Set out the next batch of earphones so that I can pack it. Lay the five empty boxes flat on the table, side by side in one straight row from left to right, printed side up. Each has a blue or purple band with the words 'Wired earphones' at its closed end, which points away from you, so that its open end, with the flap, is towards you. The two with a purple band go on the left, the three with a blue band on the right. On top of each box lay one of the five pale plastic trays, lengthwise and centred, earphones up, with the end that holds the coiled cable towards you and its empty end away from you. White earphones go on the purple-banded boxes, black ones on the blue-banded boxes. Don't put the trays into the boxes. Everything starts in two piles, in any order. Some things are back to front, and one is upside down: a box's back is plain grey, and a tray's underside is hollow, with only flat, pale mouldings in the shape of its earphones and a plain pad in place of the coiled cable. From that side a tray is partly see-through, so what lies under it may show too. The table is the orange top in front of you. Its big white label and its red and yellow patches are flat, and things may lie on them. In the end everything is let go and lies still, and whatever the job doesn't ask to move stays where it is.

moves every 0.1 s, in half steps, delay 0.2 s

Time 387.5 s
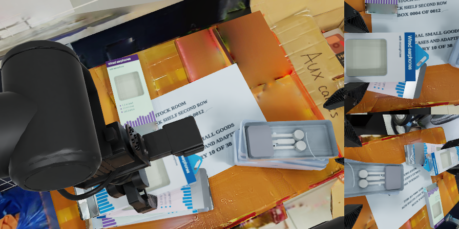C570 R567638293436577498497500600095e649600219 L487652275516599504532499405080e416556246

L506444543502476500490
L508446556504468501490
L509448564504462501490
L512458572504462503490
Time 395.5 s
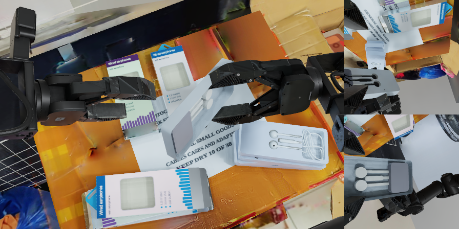C570 R511619303401508486488406531072e628625258 L489621301583551521553415498094e398591221

R464476511527484522490 L486476484503504478500
R470476510525486520490 L488480486503504480500
R480482509516490514490 L491488493502502486500
R484486510514492512490 L493490493502502488500
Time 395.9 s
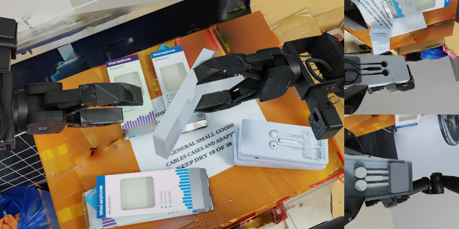C570 R504615304404497474500401512072e613632268 L488615297591536519538408494094e397593217

R485490506516490512490 L493488493502502486500
R485486506516490512490 L491490495502502486500
R489486508513494510490 L492494497501500490500
R489486508512494512490 L495492495501500490500
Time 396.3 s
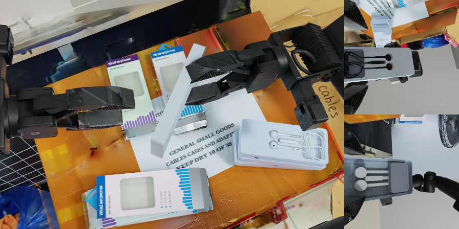C570 R501614304406493466507400501072e603633274 L487612295595527518529405491094e397594216

R489488506516490514490e458484536 L495490493502502486500
R487484506518490515490e487460547 L495490493502504484500
R495486509513496508490 L496496497501502492500
R501494504506498501490
